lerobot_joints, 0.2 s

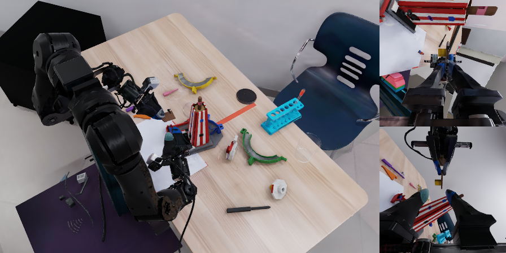R joints 6 30 -49 55 -21 -37 73, 212 -30 173, 35 90 27, 28 -38 88, 38. L joints 22 -7 -1 120 -73 24 65, 207 14 204, 40 -79 -46, 29 -37 88, 4. Camera -98 -572 1094, 33 47 -82, 83 -56 1
{"right_j1.pos": 6.0, "right_j2.pos": 29.6, "right_j3.pos": -48.5, "right_j4.pos": 54.6, "right_j5.pos": -21.0, "right_j6.pos": -36.6, "right_j7.pos": 73.3, "right_grip.pos": 40, "left_j1.pos": 22.2, "left_j2.pos": -6.8, "left_j3.pos": -1.0, "left_j4.pos": 119.6, "left_j5.pos": -73.3, "left_j6.pos": 23.8, "left_j7.pos": 64.9, "left_grip.pos": 4}

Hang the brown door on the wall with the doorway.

{"right_j1.pos": 6.3, "right_j2.pos": 29.1, "right_j3.pos": -48.6, "right_j4.pos": 54.5, "right_j5.pos": -20.9, "right_j6.pos": -36.3, "right_j7.pos": 73.3, "right_grip.pos": 40, "left_j1.pos": 22.2, "left_j2.pos": -6.8, "left_j3.pos": -1.0, "left_j4.pos": 119.6, "left_j5.pos": -73.3, "left_j6.pos": 23.8, "left_j7.pos": 64.9, "left_grip.pos": 0}
